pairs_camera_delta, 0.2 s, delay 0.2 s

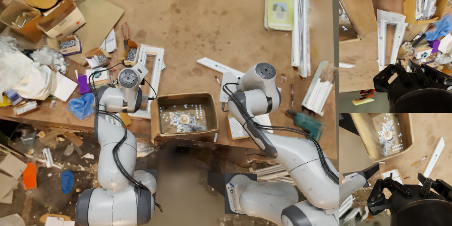R 318 -71 1007, -3 21 98, 20 -96 21, 87. L -204 -164 1055, -16 -11 98, -99 -1 -16, 31. Camera 1285, 0 -20 -98

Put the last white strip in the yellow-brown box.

R: position x=+80 y=-22 z=+7 rotation rx=+0.5 ry=+1.7 rz=-0.3 grip=+1 | L: position x=+70 y=+52 z=-14 rotation rx=-0.9 ry=+2.4 rz=-0.6 grip=+1
